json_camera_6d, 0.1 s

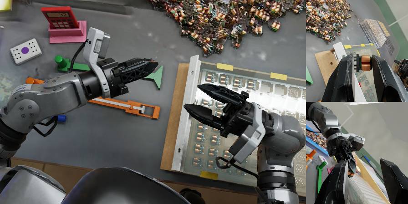R 72 -5 528, -91 -37 -19, 41 -71 -58, 40. L -6 -70 592, 88 -35 30, 42 30 -86, 21. Camera 724, 0 -23 -97
{"right": {"position": [0.072, -0.005, 0.528], "rotation": [-0.081, 0.602, -0.794, 0.406, -0.708, -0.578], "gripper": 0.040}, "left": {"position": [-0.006, -0.070, 0.592], "rotation": [-0.211, -0.886, -0.414, 0.416, 0.301, -0.858], "gripper": 0.021}}

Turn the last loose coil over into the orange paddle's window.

{"right": {"position": [0.064, -0.005, 0.522], "rotation": [-0.006, 0.683, -0.730, 0.445, -0.652, -0.614], "gripper": 0.040}, "left": {"position": [-0.006, -0.062, 0.582], "rotation": [-0.205, -0.892, -0.404, 0.304, 0.334, -0.892], "gripper": 0.014}}
